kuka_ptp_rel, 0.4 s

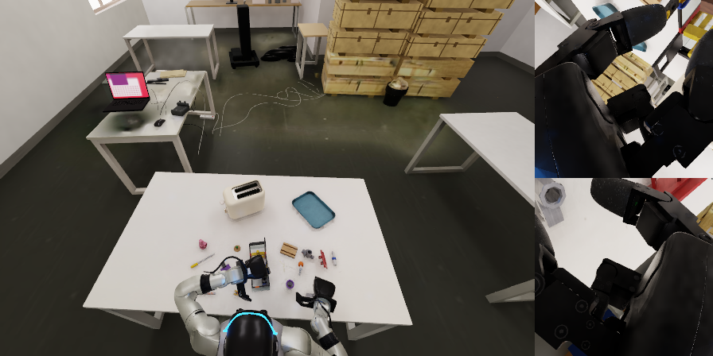R joints 33 -55 3 -42 -45 44 23, 197 -254 45, 1 0 -100, 100 -9 1, 43, tips 3 59 132, 1 112 128, -40 44 61. L joints -47 48 -54 -33 37 1 -29, 249 2 130, 27 4 -96, -16 99 0, 29, tips -3 -67 131, -3 -102 133, -41 -42 56. Camera -64 -54 1088, 67 3 -74, 4 -100 0

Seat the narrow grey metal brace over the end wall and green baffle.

R: PTP_REL {A1 -0.05, A2 1.03, A3 2.10, A4 3.04, A5 -0.66, A6 -1.93, A7 -2.98}
R: GRIP(40.2)
L: GRIP(36.7)
